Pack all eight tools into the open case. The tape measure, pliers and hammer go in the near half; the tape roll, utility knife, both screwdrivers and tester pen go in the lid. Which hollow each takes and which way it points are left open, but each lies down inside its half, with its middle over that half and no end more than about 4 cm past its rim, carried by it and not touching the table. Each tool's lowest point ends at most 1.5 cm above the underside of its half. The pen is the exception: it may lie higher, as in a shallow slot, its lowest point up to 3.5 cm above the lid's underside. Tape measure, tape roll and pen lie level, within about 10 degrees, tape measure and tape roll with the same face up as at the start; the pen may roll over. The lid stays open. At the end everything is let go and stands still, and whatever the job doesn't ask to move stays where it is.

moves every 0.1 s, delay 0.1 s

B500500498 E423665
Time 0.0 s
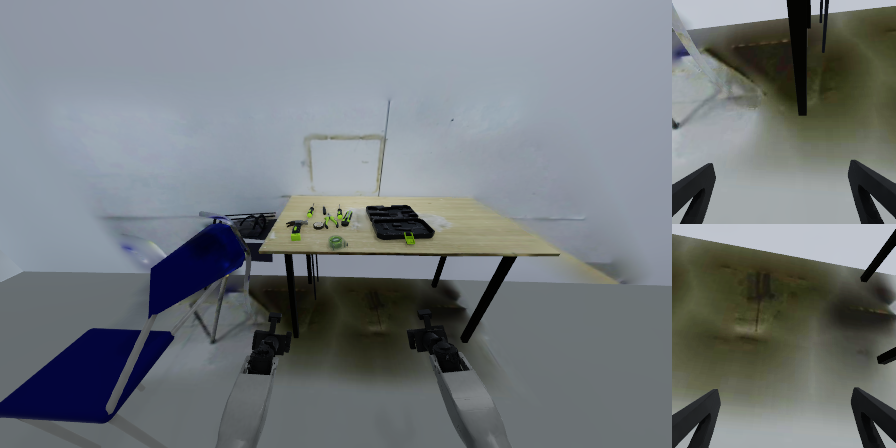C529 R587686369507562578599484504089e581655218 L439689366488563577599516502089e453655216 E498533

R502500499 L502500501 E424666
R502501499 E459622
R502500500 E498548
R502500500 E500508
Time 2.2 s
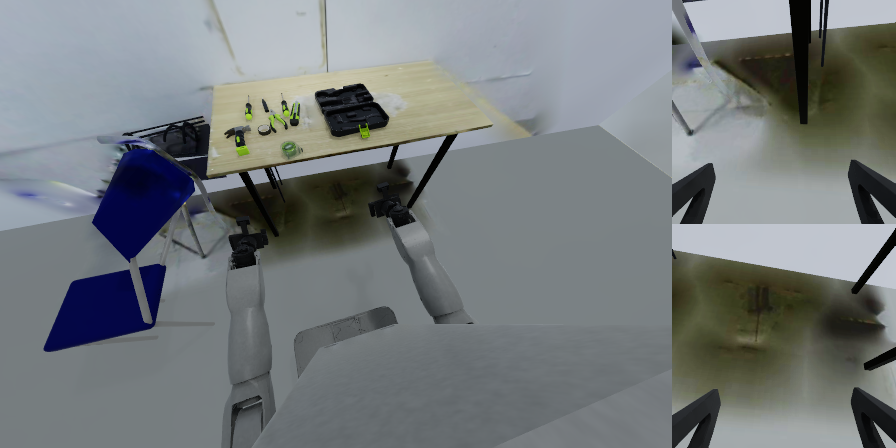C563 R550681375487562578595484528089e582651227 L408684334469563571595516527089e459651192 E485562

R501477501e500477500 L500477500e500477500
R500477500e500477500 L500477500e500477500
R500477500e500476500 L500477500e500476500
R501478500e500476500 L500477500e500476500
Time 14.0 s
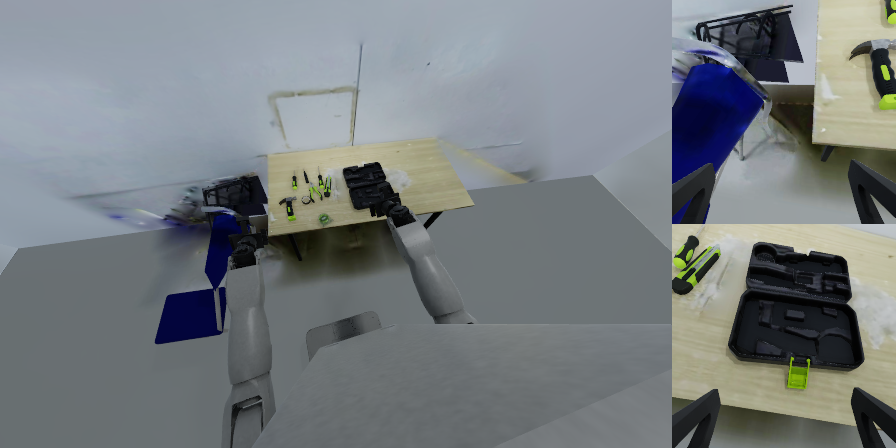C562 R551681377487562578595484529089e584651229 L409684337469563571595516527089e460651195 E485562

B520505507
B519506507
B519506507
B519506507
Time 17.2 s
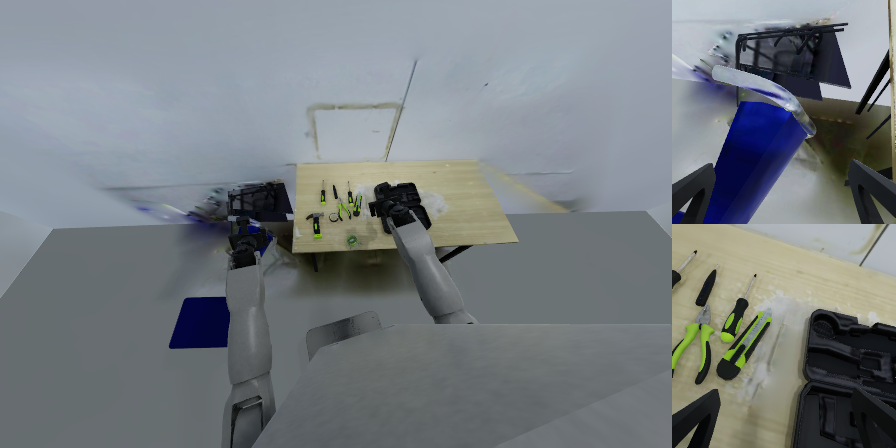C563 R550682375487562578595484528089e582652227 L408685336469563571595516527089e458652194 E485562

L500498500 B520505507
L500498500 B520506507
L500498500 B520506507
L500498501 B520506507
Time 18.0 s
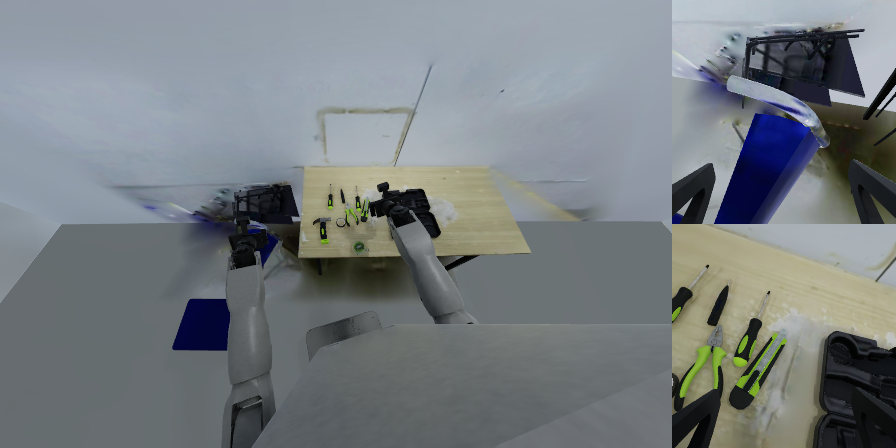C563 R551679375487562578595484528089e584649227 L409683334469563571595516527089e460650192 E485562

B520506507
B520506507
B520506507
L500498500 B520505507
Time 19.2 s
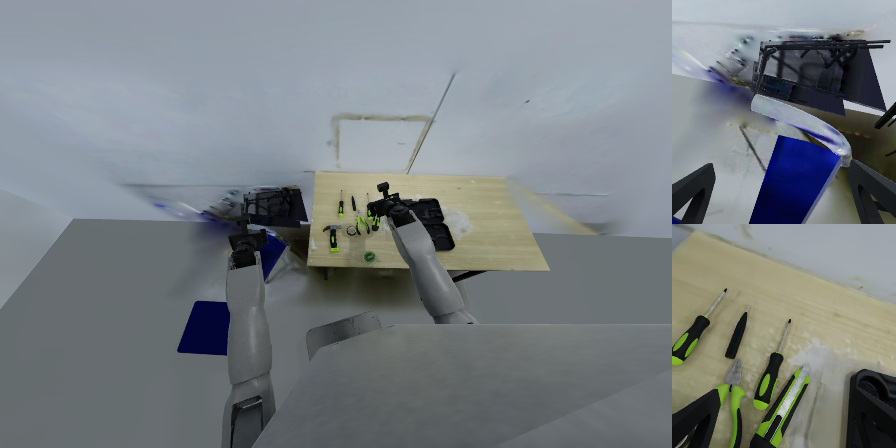C562 R554681377487562578595484529089e587651230 L412684337469563571595516527089e463651195 E485562

B520505507
B520505507
B520505507
L500498500 B520505507
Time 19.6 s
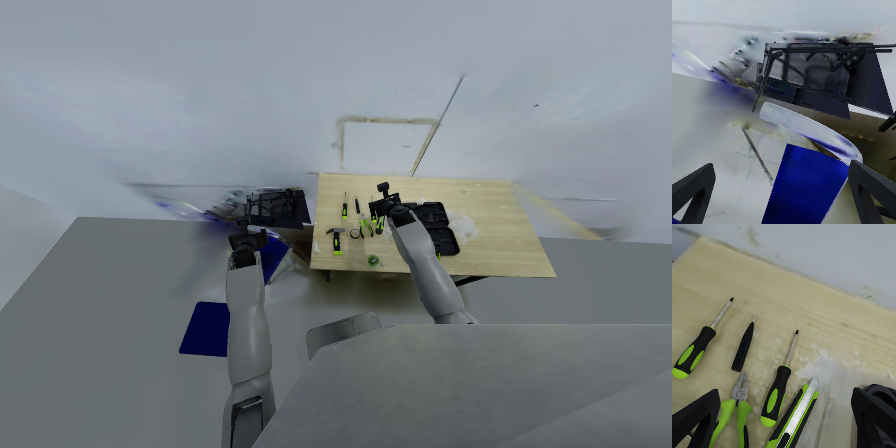C562 R546681380487562578594484529089e580651232 L405684339469563571595516528089e456651197 E485562

B520506507
B520506507
L500498500 B520506507
L500498500 B520505506
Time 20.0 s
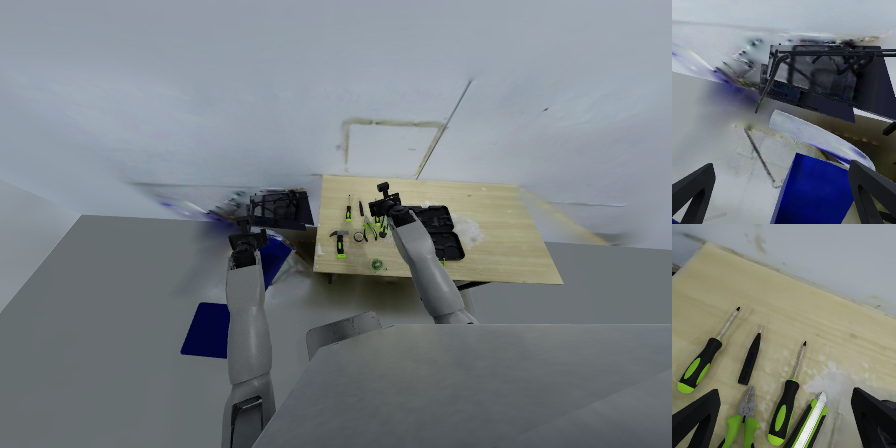C562 R548679376487562578595484528089e580649228 L406683336469563571595516527089e456650194 E485562

L500498500 B520505506
B520505507
L500498500 B520505507
L500498500 B520506507
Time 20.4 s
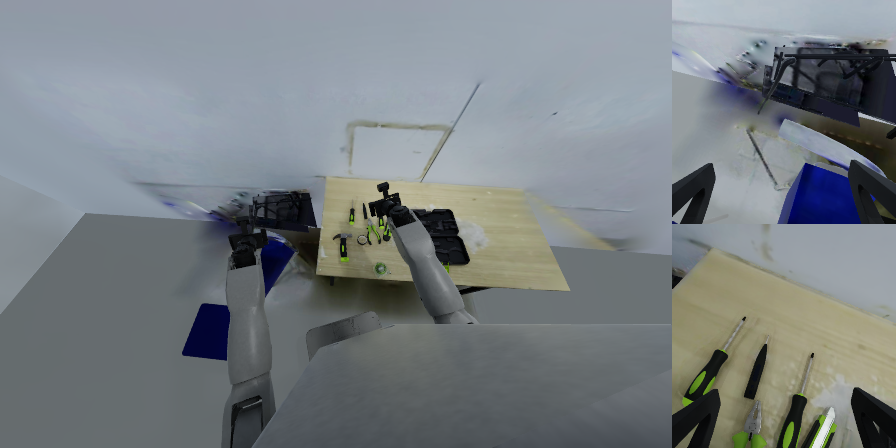C563 R551678379487562578595484528089e584648232 L409681340469563571595516527089e460648197 E485562

L500498500 B520506507
B520506507
B520505507
L500498500 B520505507
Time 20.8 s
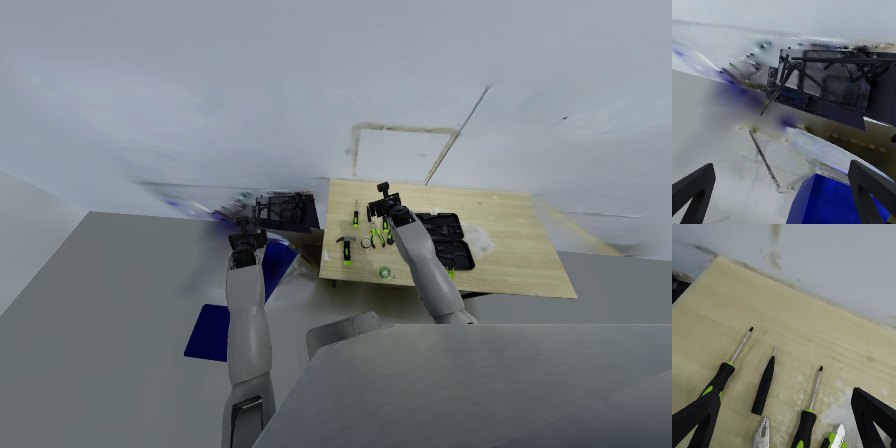C562 R550678378486562577594484529089e584648230 L409681337468563571595516528089e460648195 E485562

L500498500 B520505507
L500498500 B515504505
B510503502
L500498500 B506502501
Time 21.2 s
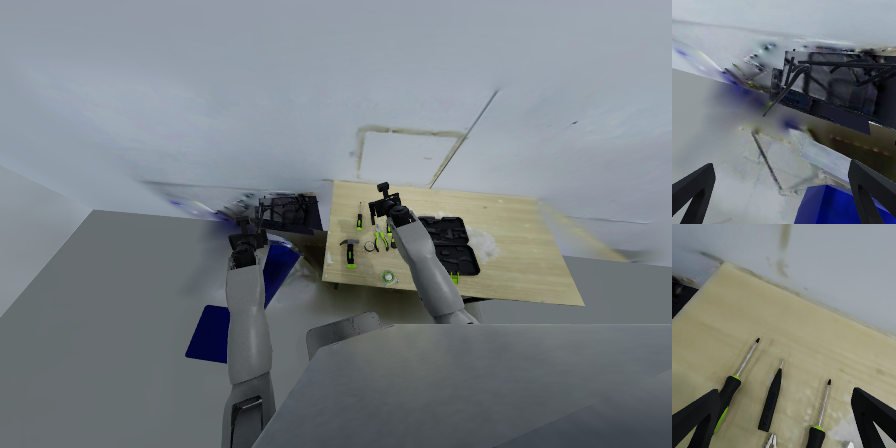C562 R551680377487562578595484528089e583650229 L409683338469563571595516527089e459650195 E485562

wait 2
L500498500
L500498500
R498498500e501498500 L500498500
R492495501500498500500e502498503 L500498500
R482492503501495500500e504497508 L500498500
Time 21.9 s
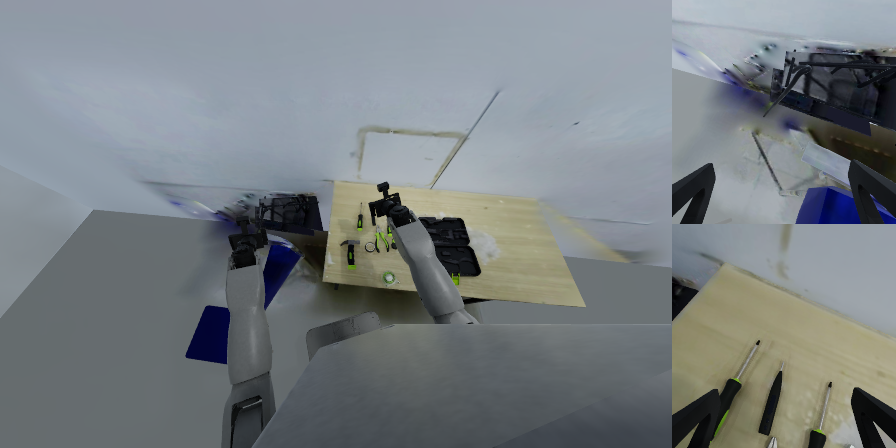C562 R551676376487562577594484529089e585646229 L410679335469563571595516527089e461646194 E485562

R472488506501492501500e507497513 L500498500
R466485508501489501500e510496519 L500498501
R461482508502487500500e512495523 L500498500
R457482505502486499500e515493526
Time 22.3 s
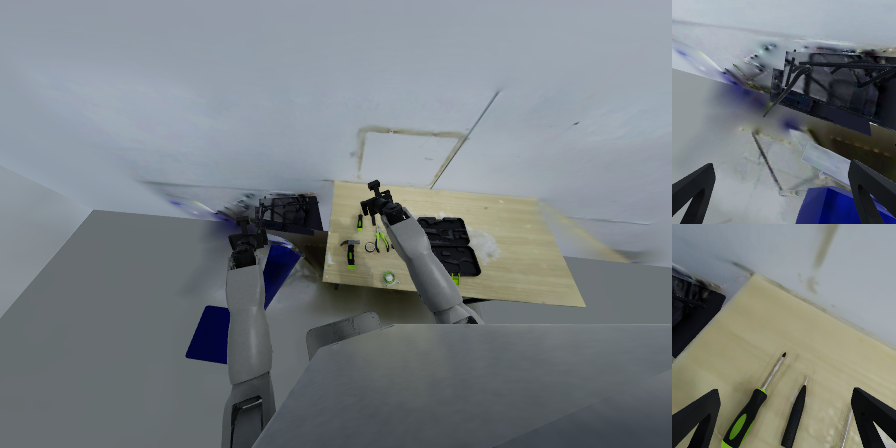C562 R539672377477561576590485540089e588645233 L410679335469563571595516527089e461646194 E485562

R454484502501485498500e517492528
R453486499500483497500e518490531
R456488496500483496500e519488533
R460490493500482496500e522486534 L500498500
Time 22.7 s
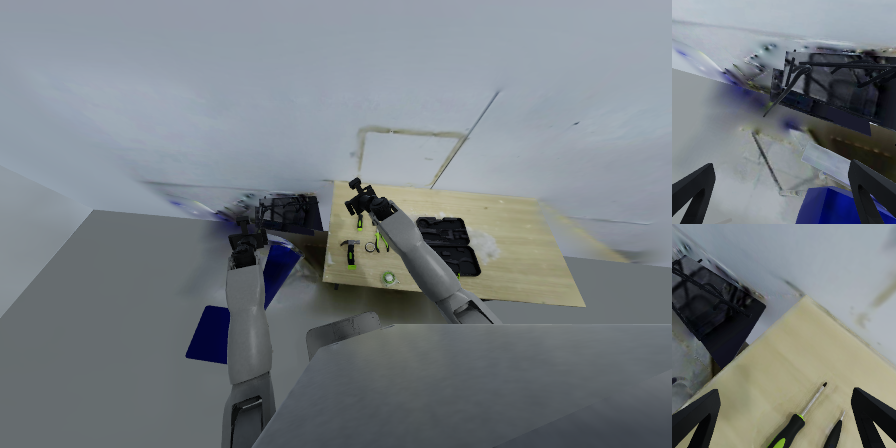C562 R519668375461562569579483560089e593643243 L410679335469563571595516527089e461646194 E485562

R463496488499482495500e523484534 L500498500
R471501485498482493500e524482535 L500498500
R478506482497482491500e525480535
R487511482497483491500e526478534 L500498500
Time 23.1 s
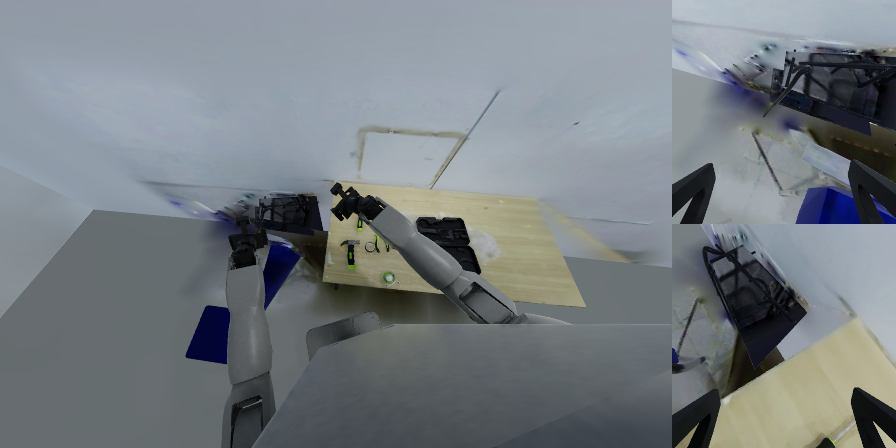C562 R502669367449567554558480579089e602638256 L410679335469563571595516527089e461646193 E485562

R496515481496485490500e527476533
R506519481495486489500e528474532 L500498500
R514522480494486488500e528472530
R524523483494488487500e527471527 L500498500
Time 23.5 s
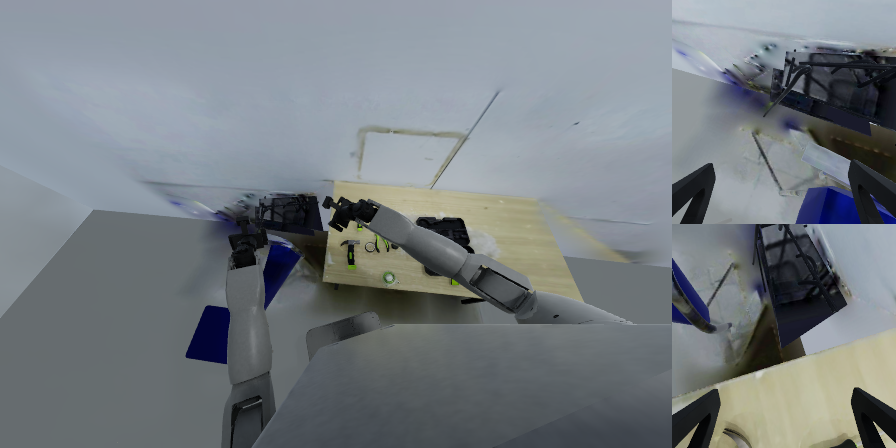C562 R498678355448578536535481592089e612630268 L410679335469563571595516527089e461646193 E485562

R532524485494490487500e527471525 L499498501
R538524486494492487500e527470522 L500498500
R543523487494493487500e526470519
R548521488493494488500e525471516
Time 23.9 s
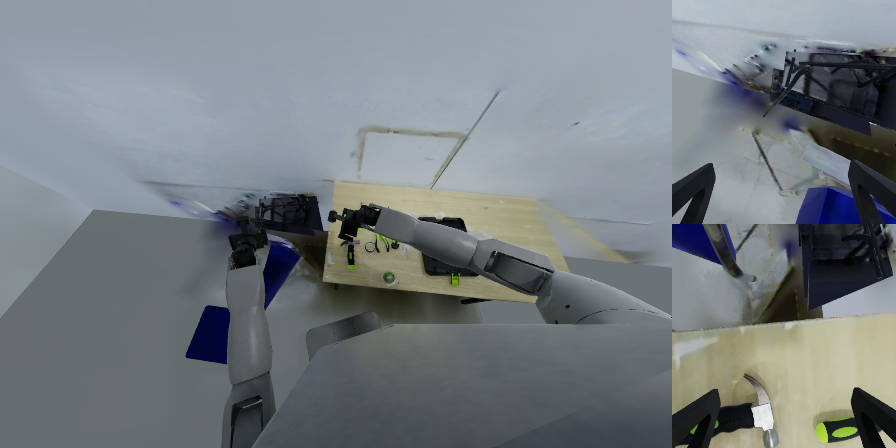C562 R509690345459589520518486597089e621620277 L410679335469563571595516527089e461646193 E485562

R549517491494496489500e524472514
R549515493494497489500e522473512 L500498500
R546513493494498490500e519476510 L500498500
R542509495495499491500e516478507
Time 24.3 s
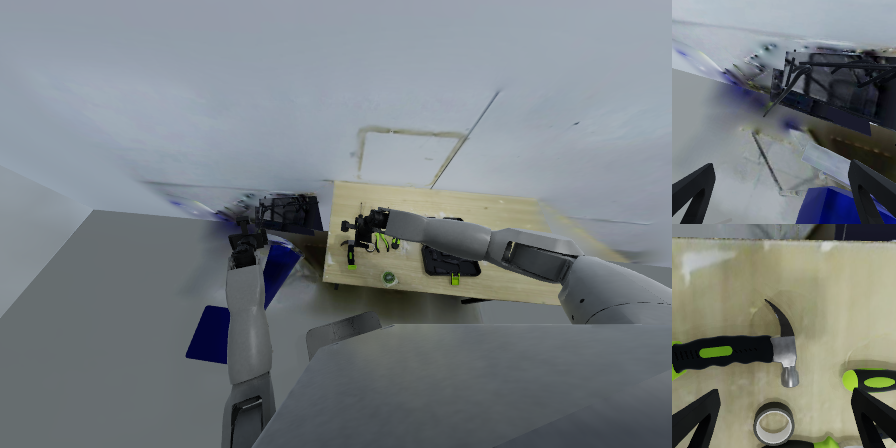C562 R529700338474596507509495599089e631610282 L410679335469563571595516527089e461646193 E485562

R537506496496499493500e514481505
R531505496497500494500e512484504
R523503498498500496500e509488503
R513500499e505492502 L500498500
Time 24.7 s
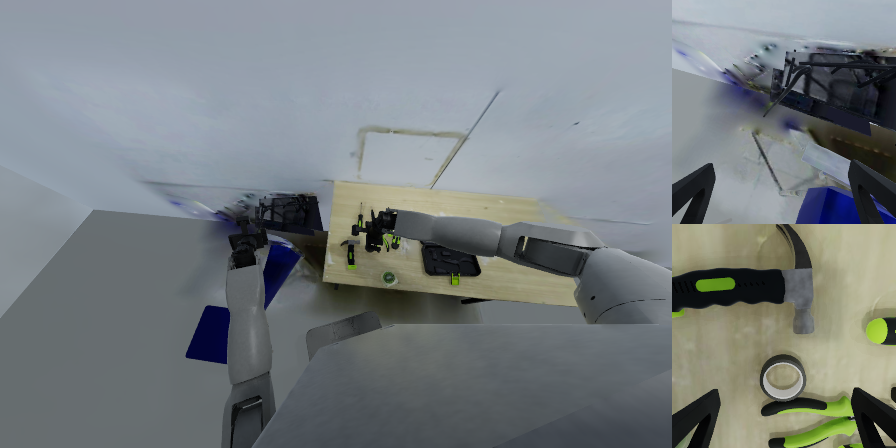C562 R540704336481598503508499600089e635605284 L410679335469563571595516527089e461646193 E485562

R505498501e502495501
R502497501
R500498500 L500498501
R500498500
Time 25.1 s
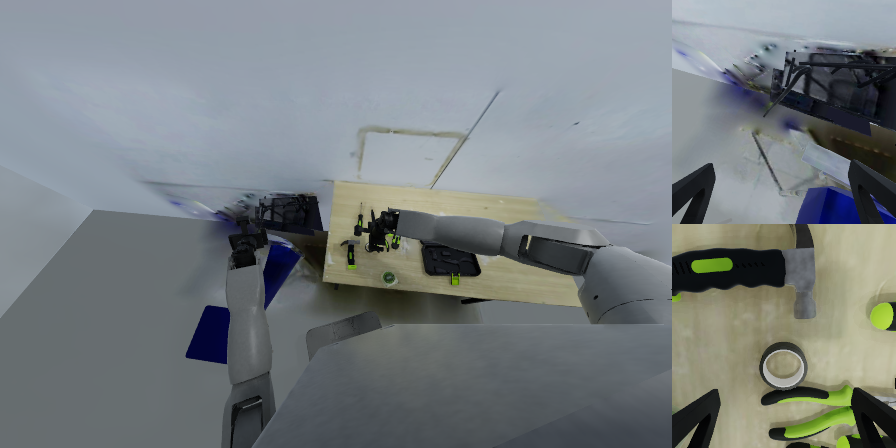C562 R543704336483598502508499600089e636603284 L410679335469563571595516527089e461646193 E485562

R501498500
R501498500
hold
R501498500
hold
R500498501
hold
R499498501
R499498500
R499498499
R502498499499500500460 L500498500
R504498499499500500460
R506498499499500500460
R508498499500500500460 L499498500
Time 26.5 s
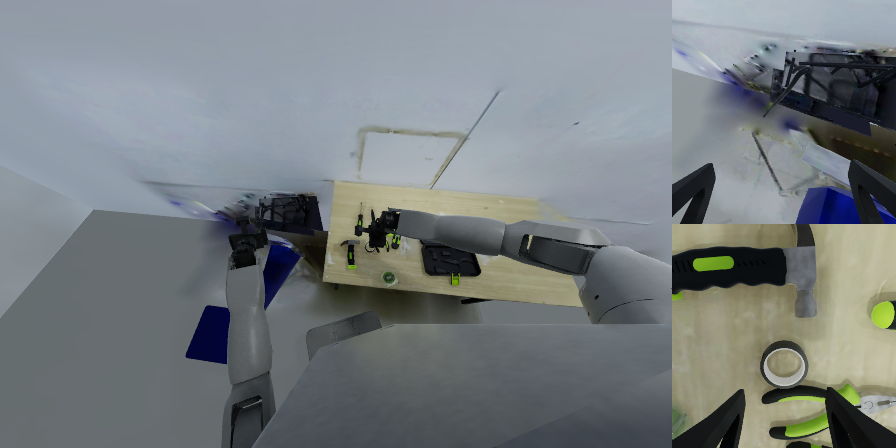C562 R544704336483598501508500600039e637603284 L410679335469563571595516527089e461646193 E485562

R506499499500500499461 L499498500
R503499499500500499477 L500498500
R500500499 L500498500
R500501499
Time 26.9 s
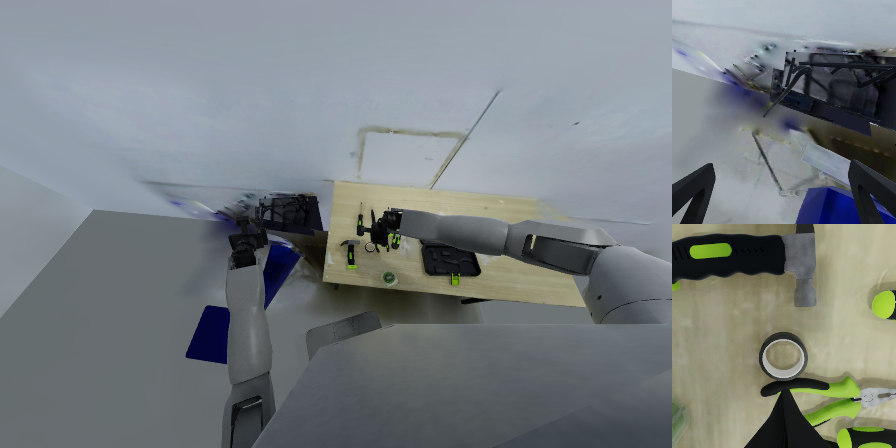C562 R546704336483599501508500600000e637602284 L410679335469563571595516527089e461646193 E485562

R500507499e497497504
R499513499e494499505
R499519501 L500498500
R497520504 L500498500
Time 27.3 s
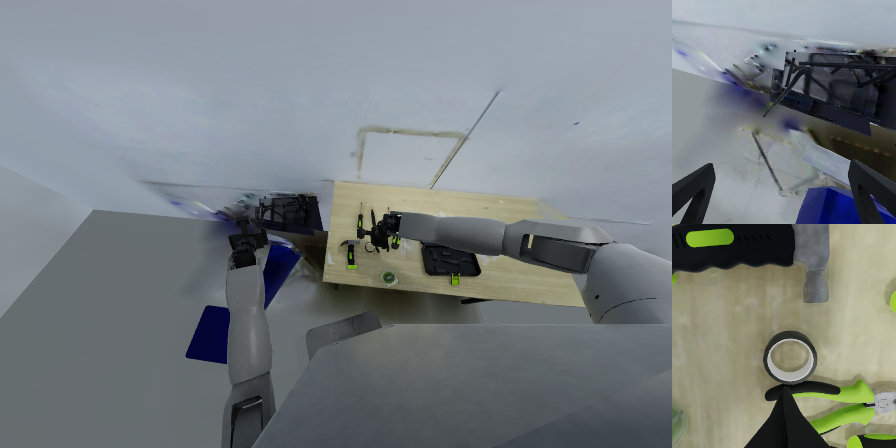C562 R546709334484599501508501600000e636602284 L410679335469563571595516527089e461646193 E485562

R498524500
R498525498
R499524496
R498520497
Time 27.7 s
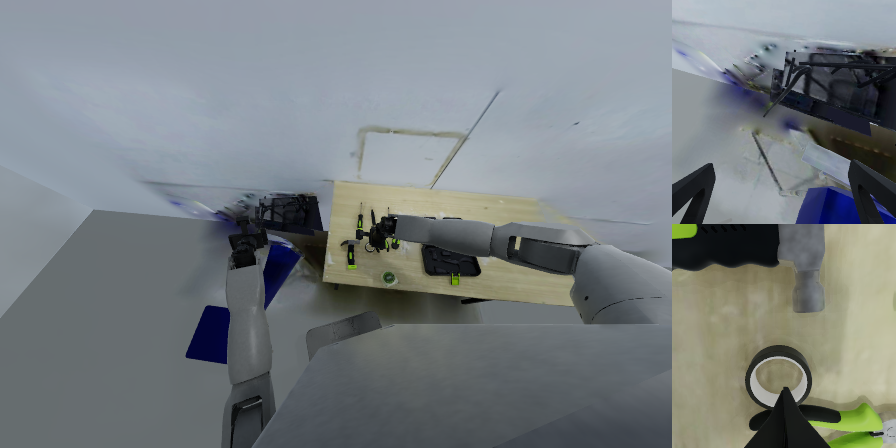C562 R546717336483599501508500600000e632606285 L410679335469563571595516527089e461646193 E485562

R498511499
R498505499
R499501500500500500540
R499499499500500500540
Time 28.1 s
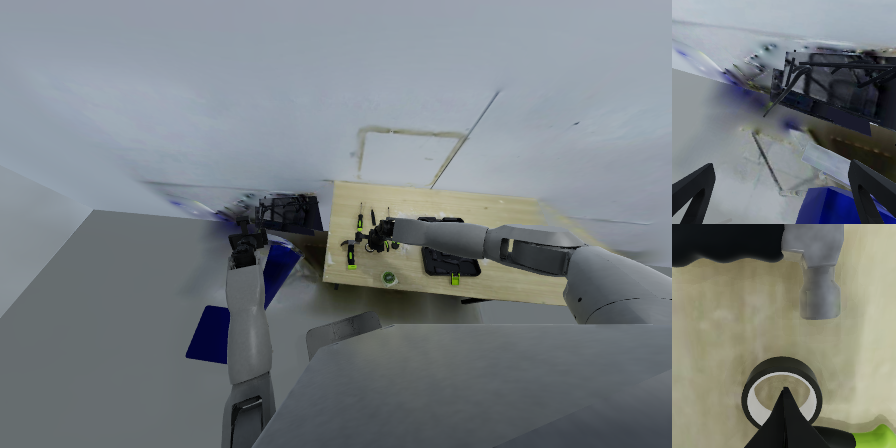C562 R545721336483599501508500600004e630608284 L410679335469563571595516527089e461646193 E485562

R499499499500500500536
R499499499500500500519 L500498500
R500499500500500500519
R500499499500500500519
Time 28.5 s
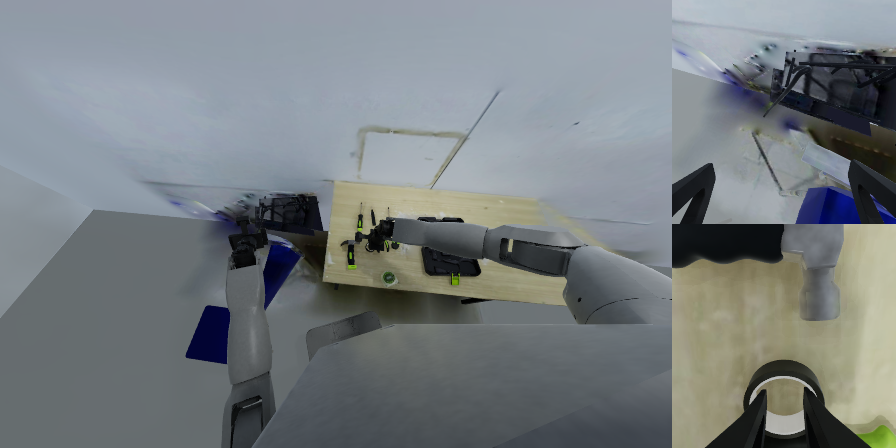C562 R545722336483599501508500600025e630608284 L410679335469563571595516527089e461646193 E485562

R500497499500500500519
R500494499500500500519
R500481499500500500519 L500498500
R500469500500499500518e513481506
R509461504500497500518e520473508
R516454514502496500518 L500498500
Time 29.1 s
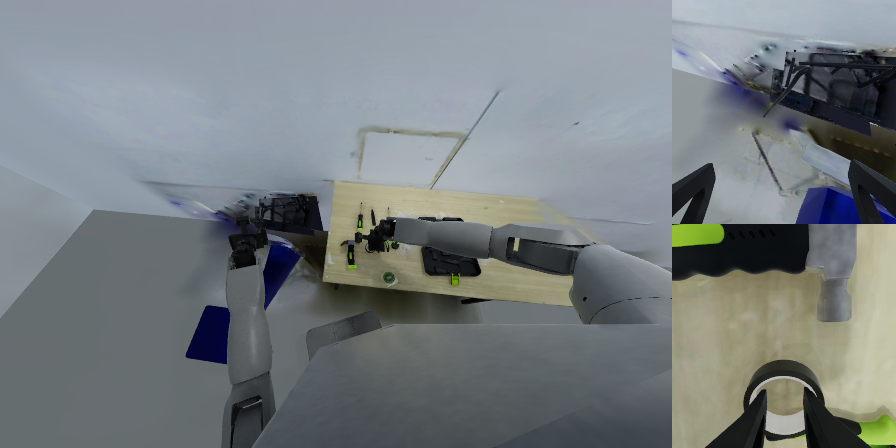C562 R545714332482598498505503600025e634603285 L410679335469563571595516527089e461646193 E485562

R535464523502489499518 L500498500
R553477526501482499518 L500498500
R568489533502478499518 L500498500
R575493537502476499518 L500498500
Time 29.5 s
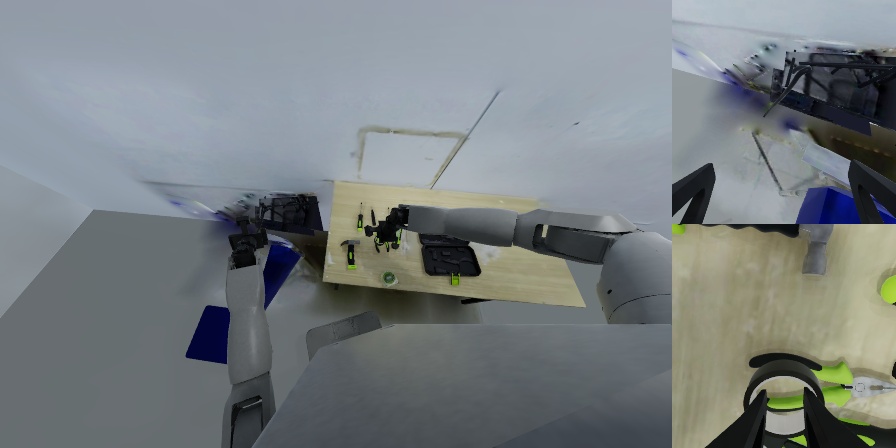C562 R557704339481598495486502599025e641593288 L410679335469563571595516527089e461646193 E485562

R577496535502475498518
R574495534502475499518 L500498500
R572495534501475500518
R573496534501475499518
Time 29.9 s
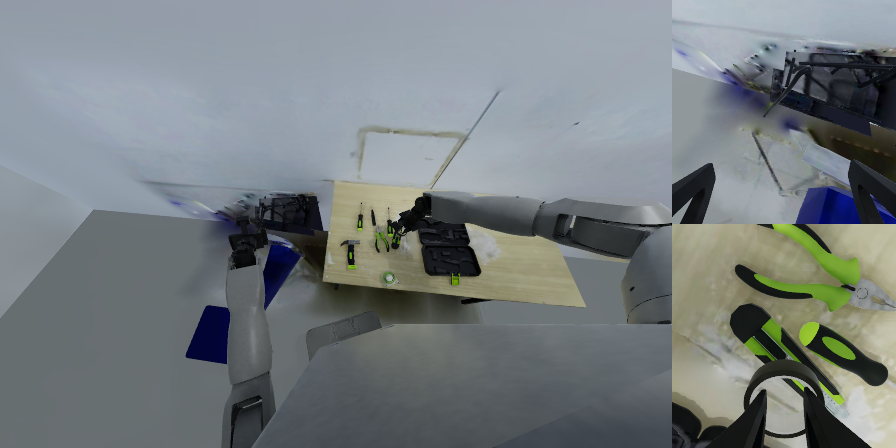C562 R585704351484598490450500587025e647585288 L410679335469563571595516527089e461646193 E485562

R571498532501476499518
R566499529501477499518e496502502
R549502522501484499518e494507502
R530506513500490500518
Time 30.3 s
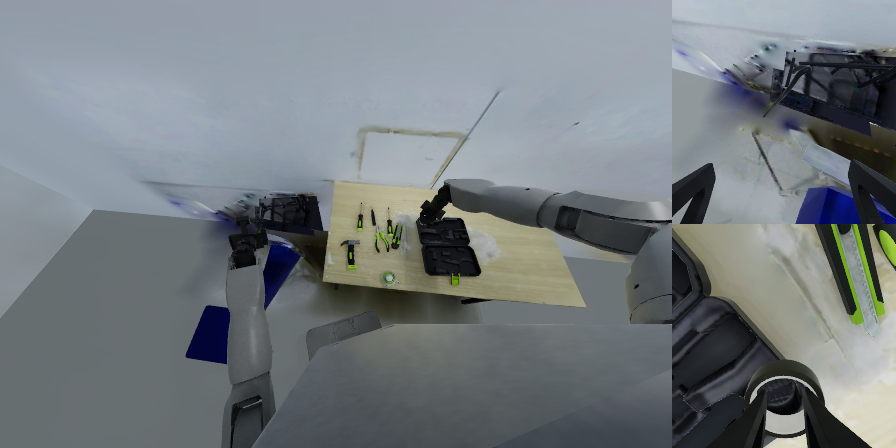C562 R614703364489599487424500565025e647583290 L410679335469563571595516527089e461646194 E485562

R510512500498494500518
R500512498499497500518
R496510500500499500518
R498509500500499500518
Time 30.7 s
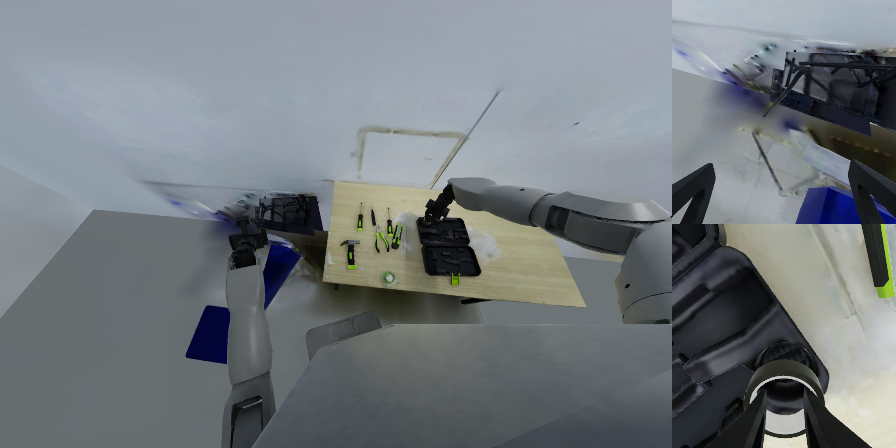C562 R618707366489598486420500560025e644586291 L410679335469563571595516527089e461646194 E485562

R500509499500500499518
R500509498500500500518
R499508498500499500518
R500507498500499499518
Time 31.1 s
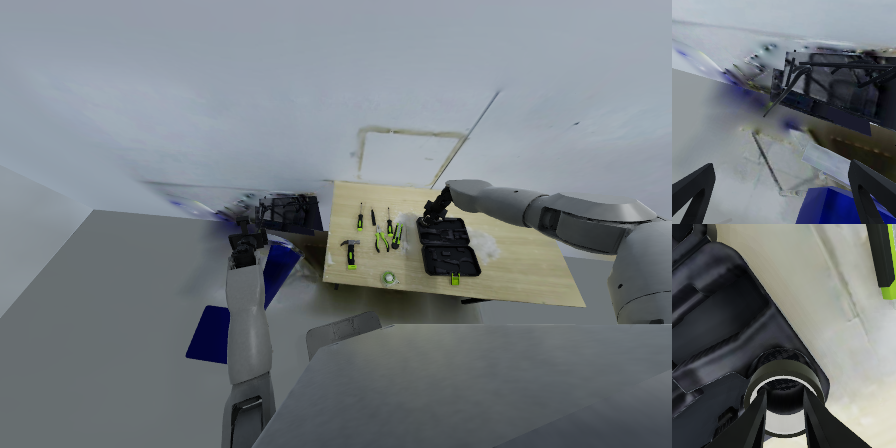C562 R618710366489598486420499560025e642588291 L410679335469563571595516527089e461646194 E485562

R500504499500500499518
R499502500500500500518
R499501500500500500518
R499500499500500500518
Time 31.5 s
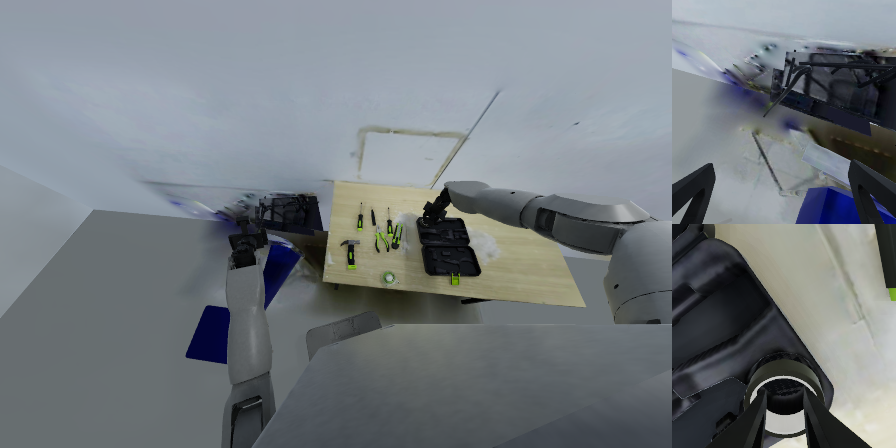C562 R618712366489598486420500560025e641589292 L410679335469563571595516527089e461646194 E485562

R499500499500500500518
R499500499500500500518
R500500499500500500518
R499499499500500500518
R499499499500500500518
R500499500500500500518
R500499499500499500518 L500498500
R500499500500499499518
R500499500500500500518
R500499500500500500518
R500500499500500500518
R500499500502500499518
R500499500503500499518
R500500502511500499518
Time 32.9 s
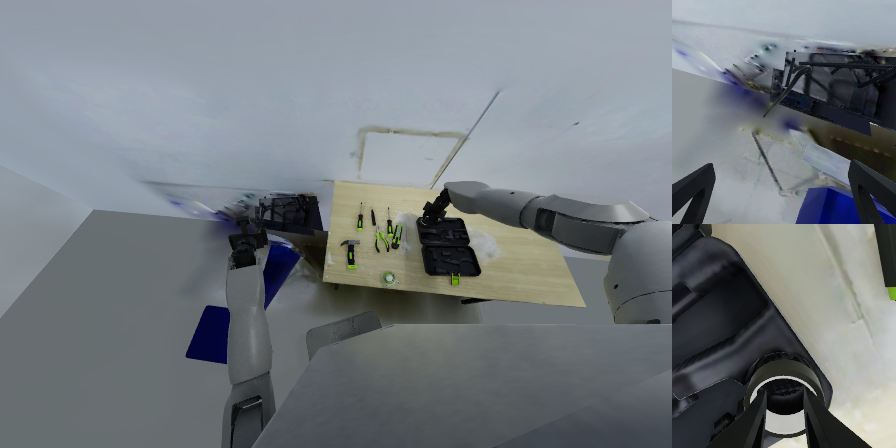C562 R617712366489599488420499560025e642588291 L410679335469563571595516527089e461646193 E485562

R505500504517501498518
R509501500519500497518
R510504499520500497518
R508507498514500498518
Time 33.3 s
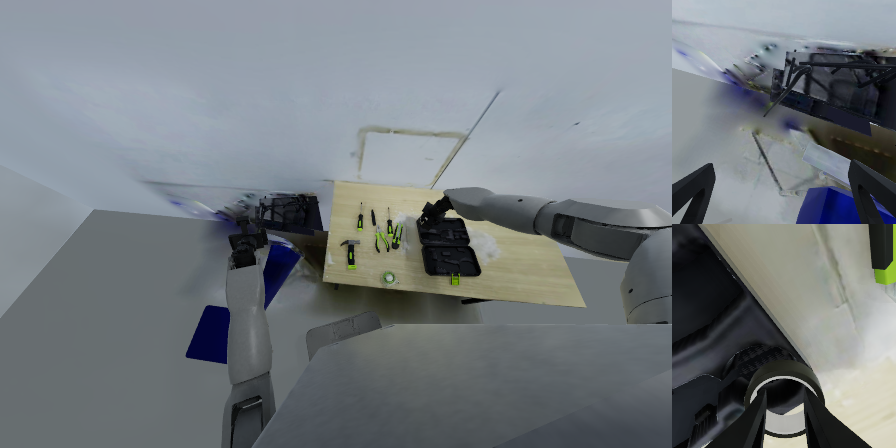C562 R617712370491599512420485558025e648586287 L410679335469563571595516527089e461646193 E485562

R504510495507499499518
R502509498502499499518 L500498500
R499507500501500499518e496508497
R499504500500500499518e497507497
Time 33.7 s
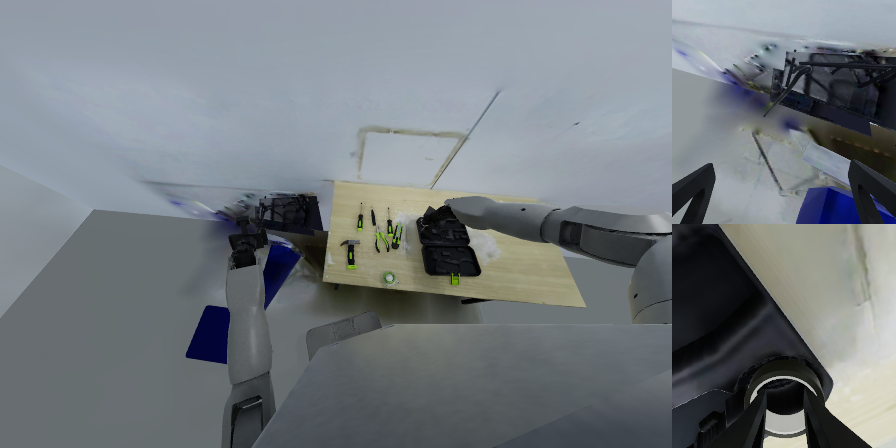C562 R619716369491597522419480556025e650586283 L410679335469563571595516527089e461646193 E485562

R500504497500500500518
R501503492499500500518
R500503490499500499518
R500503487499500499518
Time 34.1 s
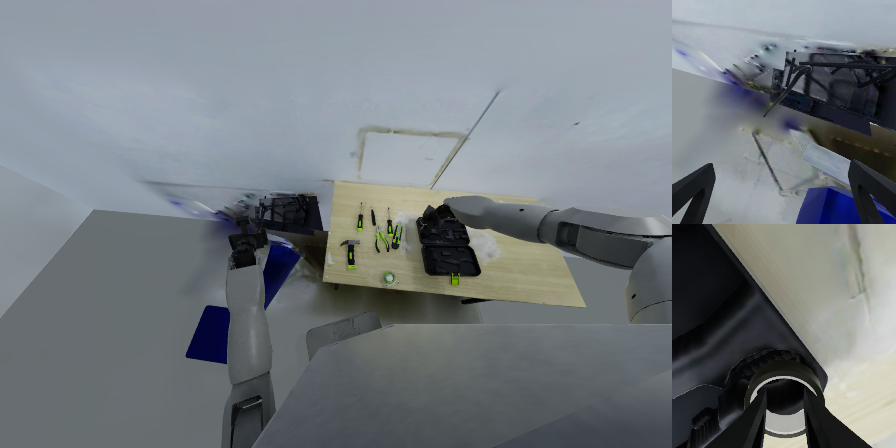C562 R619715370492597523420480556025e650588283 L410679335469563571595516527089e461646193 E485562

R500503485499499500518
R500502488500499500518
R501501492500500499518 L500498501
R501500496498500499518
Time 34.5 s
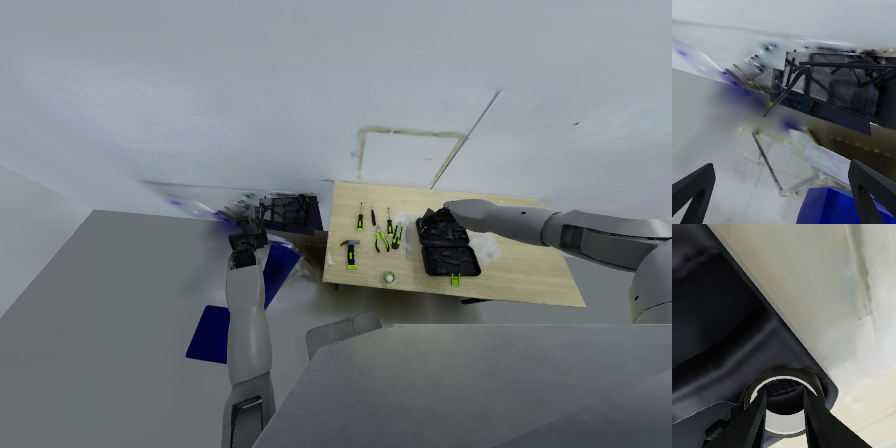C562 R618717366491597522420480556025e651587282 L410679335469563571595516527089e461646193 E485562

R501501498496500500518
R501502499491500500518
R502502501487501500518 L500498500
R500502502485500501518 L500498500
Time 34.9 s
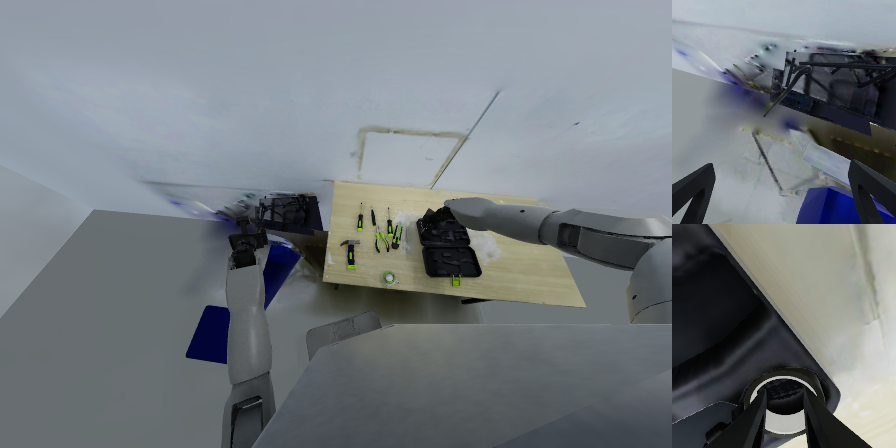C562 R619717365491599514420485558025e649588283 L410679335469563571595516527089e461646193 E485562

R498502504485500501518
R498502505486500501518
R497502505487499501518
R497501505492499501518
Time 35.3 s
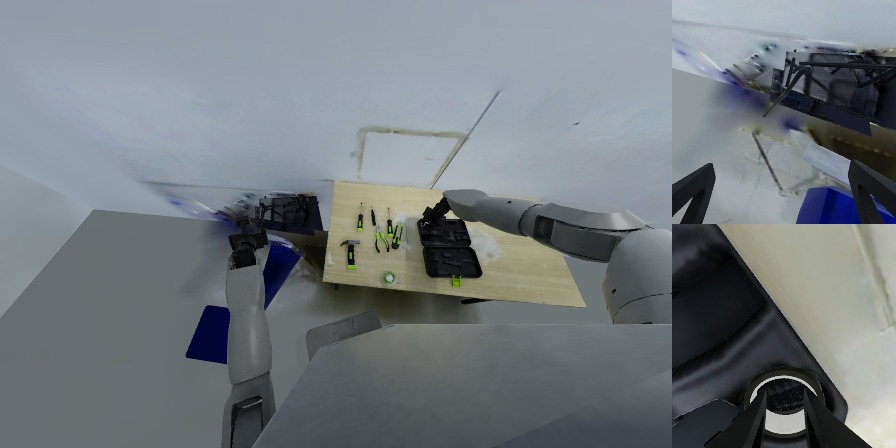C562 R620719364490599492420497559026e642592289 L410679335469563571595516527089e461646193 E485562

R497500504496500500518
R497500503499500500518
R499500503499500500518
R499501502500500500518
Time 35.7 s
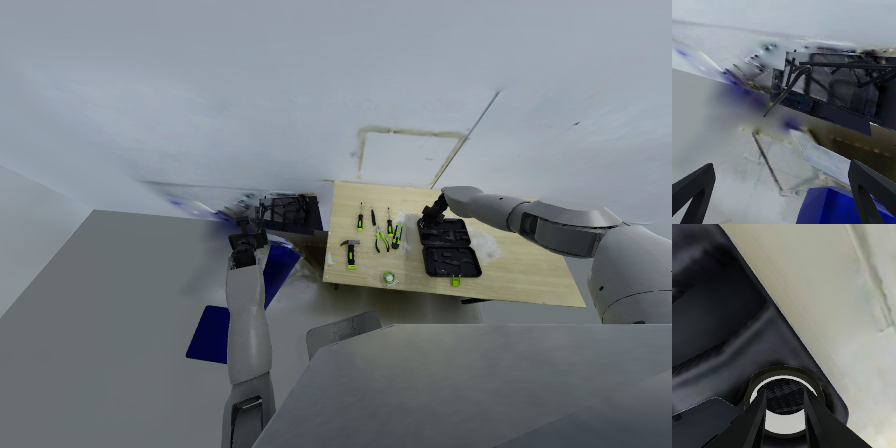C562 R619719365490598485419500559026e637595292 L410679335469563571595516527089e461646194 E485562

R498501503501500500518
R498500502501500500473
R498500502501500500473 L500498500
R498500501500500500482
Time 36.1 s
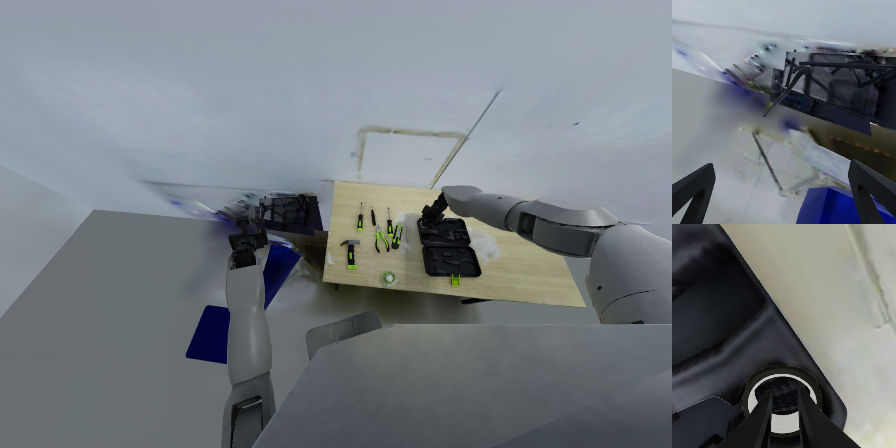C562 R619719366489598486419500559009e636595292 L410679335469563571595516527089e461646194 E485562

hold
hold
hold
hold
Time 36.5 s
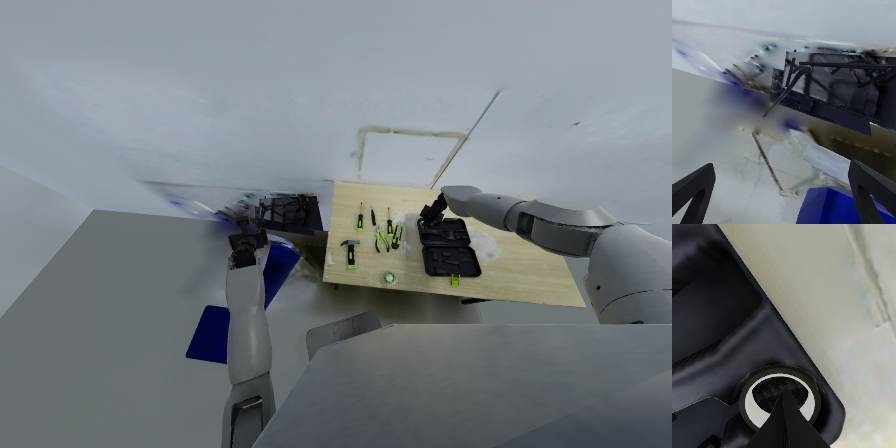C562 R619719367489598486419500559000e635595292 L410679335469563571595516527089e461646194 E485562

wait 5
R500498500
R500498500
R500498500
R500495500
R500493500
R499481501
R502470502 L500498500
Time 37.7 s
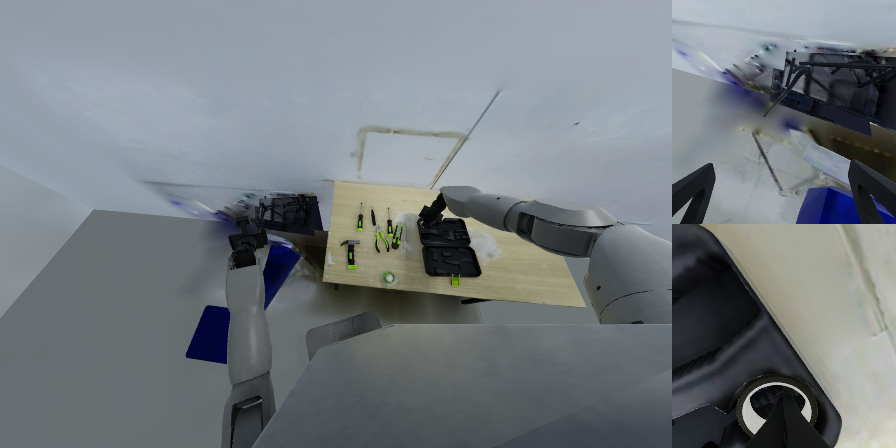C562 R618719365490598485419501558000e636594292 L410679335469563571595516527089e461646193 E485562

R499458504501501500514
R496452507502500500506
R475460509502496500507
R459470509502493500500
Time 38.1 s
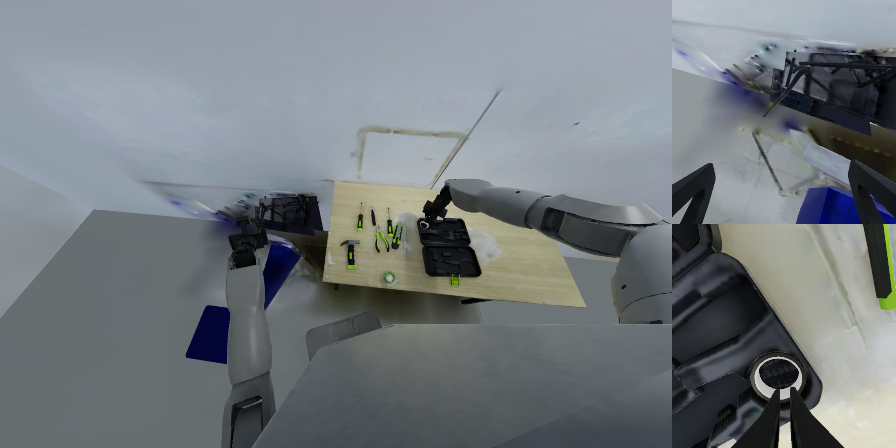C562 R616704366492599485418502557005e643587291 L410679335469563571595516527089e461646194 E485562

R437484509502489501513
R423492510502487501512
R420497511502487500517
R418497510502487500512 L500498500
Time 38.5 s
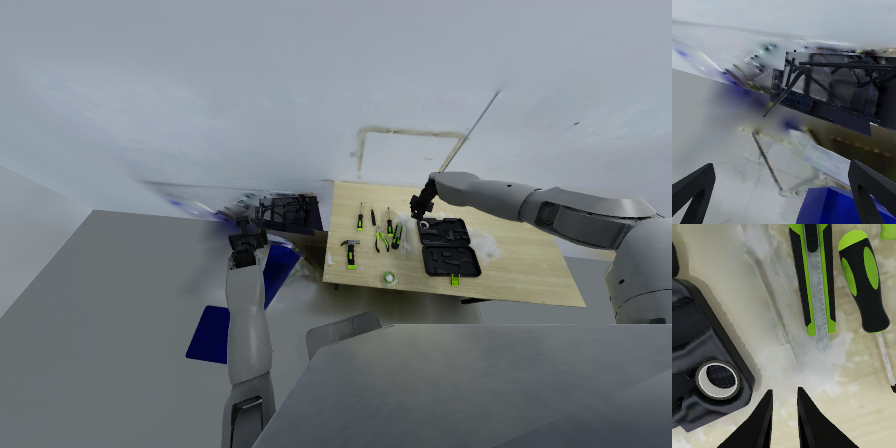C562 R595700369494599486411501546019e639587295 L410679335469563571595516527089e461646193 E485562

R421497509502487500516
R423497509502487500511
R423497510503487500516
R422497511503487500512
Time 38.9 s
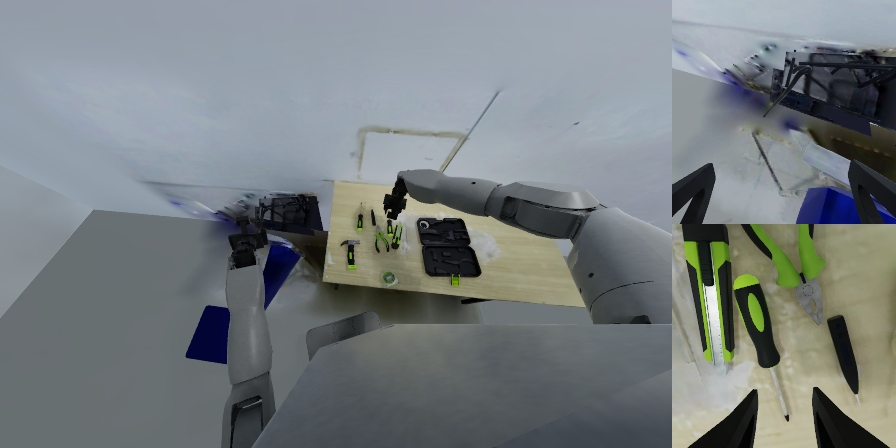C562 R566700372497599488405501530039e624592303 L410679335469563571595516527089e461646193 E485562

R428498509502488501515
R434500508501488501509
R454504505501492500508
R470507504501495500500
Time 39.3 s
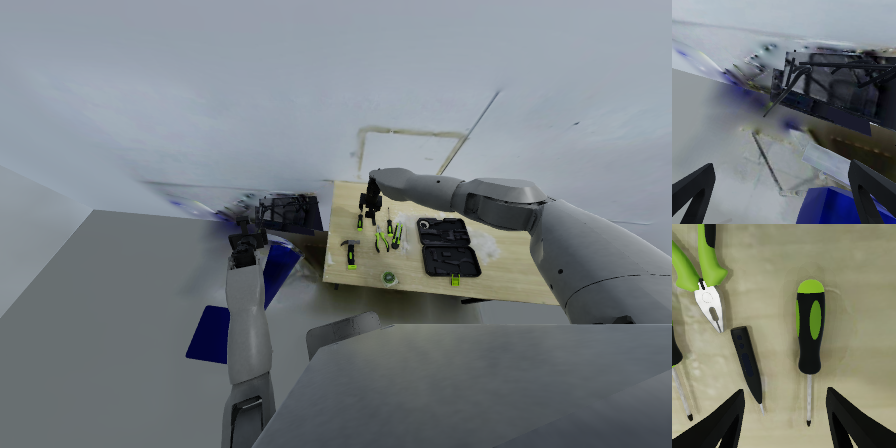C562 R540701375498600490401500514056e606596309 L410679335469563571595516527089e461646193 E485562

R487509502
R500511502
R502510500
R502509498
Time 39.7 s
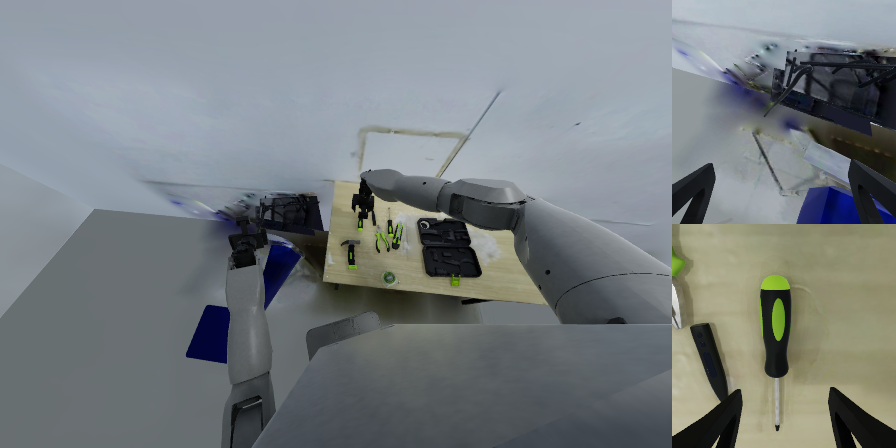C562 R534705377498600492401499511059e599598310 L410679335469563571595516527089e461646193 E485562

R500505498
R498501499
hold
hold
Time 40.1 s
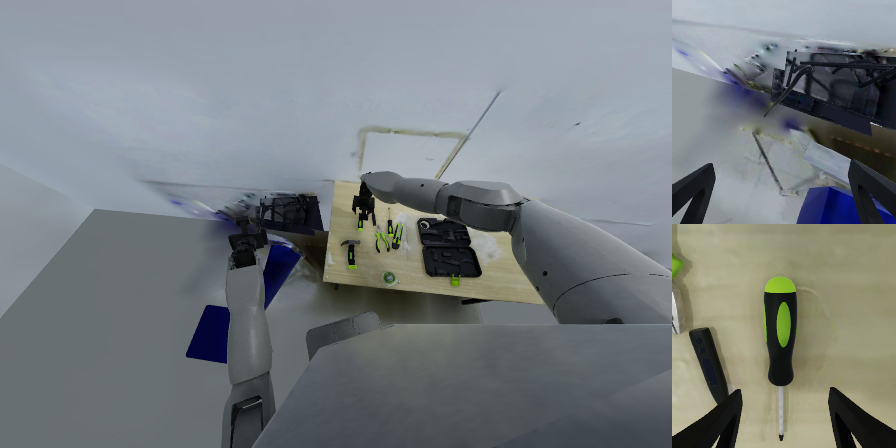C562 R535707376499600491401500512059e598599310 L410679335469563571595516527089e461646193 E485562

hold
hold
L500498500
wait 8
R501500500
R502501500
R502505500
R501509500
